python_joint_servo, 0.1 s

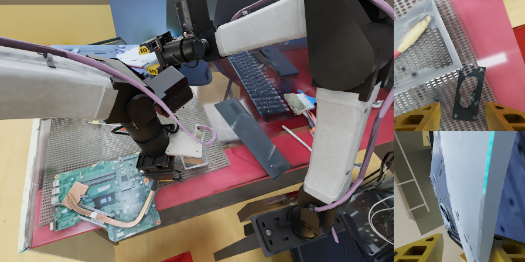R joints 22 119 79 5 -29 81, 484 -60 122, 49 72 -50, -41 -32 -86, 36. L joints -61 122 90 -45 14 45, 189 -75 41, -10 -31 -94, -96 29 0, 39. Camera -21 -29 463, 55 -25 -79, -26 -96 13
right.servo_j([0.376, 2.070, 1.381, 0.084, -0.510, 1.411])
right.gripper.move(0.036)
left.servo_j([-1.058, 2.131, 1.577, -0.785, 0.240, 0.782])
left.gripper.move(0.039)

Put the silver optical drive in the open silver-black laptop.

right.servo_j([0.411, 2.143, 1.671, -0.353, -0.387, 1.315])
right.gripper.move(0.046)
left.servo_j([-1.059, 2.133, 1.582, -0.788, 0.242, 0.782])
left.gripper.move(0.040)
